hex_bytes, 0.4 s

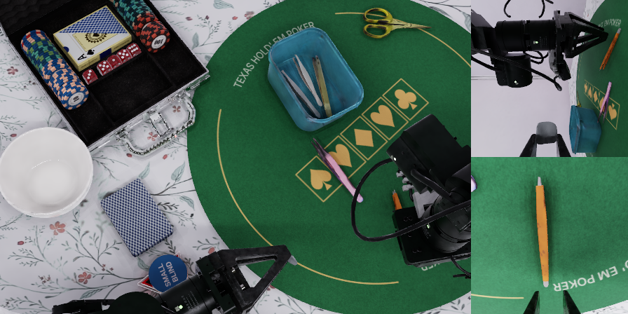R 282 841 210, 3 100 -1, 98 -3 18, 20. L 85 742 172, 86 0 50, 0 100 0, 17. Camera 879, 5 93 36, 100 -5 0

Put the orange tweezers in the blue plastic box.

8078068038097F680CC81800800800800800800D6B
